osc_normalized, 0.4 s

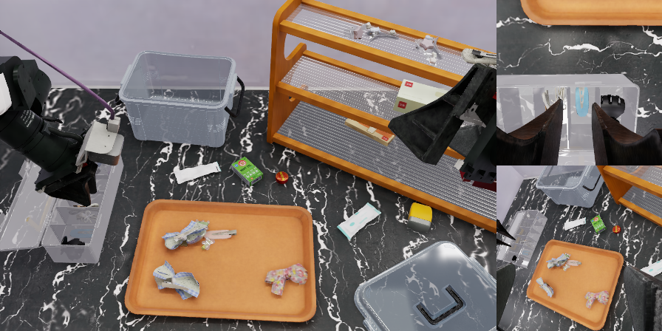R 262 -205 362, 88 43 -21, 28 -82 -49, 92. L 352 261 115, -2 -55 -84, -100 3 0, 23. Camera -115 -3 734, 65 0 -76, 1 -100 0

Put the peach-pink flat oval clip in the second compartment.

[0.000, 0.000, 0.000, 0.000, 0.000, 0.000, -1.00, 0.004, -0.369, -0.062, 0.174, 0.021, 0.037, 0.48]
